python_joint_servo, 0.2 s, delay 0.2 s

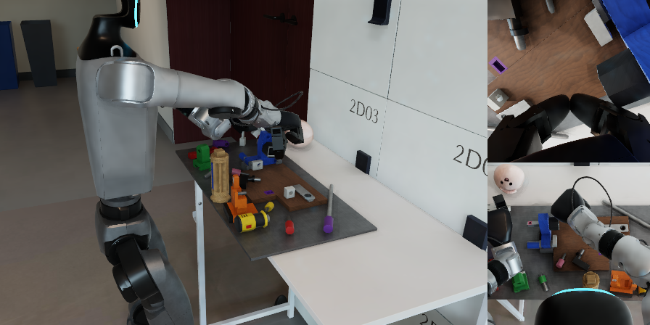R joints -81 -9 102 48 -5 13 5, 389 25 66, 6 -24 -97, 57 81 -17, 0, tips -13 84 122, -12 91 121, -50 44 58. L joints -49 38 -81 28 -21 50 78, 407 233 87, 70 23 -67, 69 -1 72, 9, tips 6 76 120, 9 92 126, 46 41 54. Camera -90 -920 514, 34 85 -40, 93 -37 1
right.servo_j([-1.408, -0.159, 1.788, 0.835, -0.094, 0.225, 0.080])
right.gripper.move(0.000)
right.move_thumb(-0.013, 0.084, 0.122)
right.move_index(-0.012, 0.091, 0.121)
right.move_middle(-0.050, 0.044, 0.058)
left.servo_j([-0.849, 0.666, -1.407, 0.497, -0.367, 0.872, 1.357])
left.gripper.move(0.009)
left.move_thumb(0.006, 0.076, 0.120)
left.move_index(0.009, 0.092, 0.126)
left.move_middle(0.046, 0.041, 0.054)

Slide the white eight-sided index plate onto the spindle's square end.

left.servo_j([-0.910, 0.827, -1.658, 0.326, -0.181, 0.793, 1.262])
left.gripper.move(0.000)
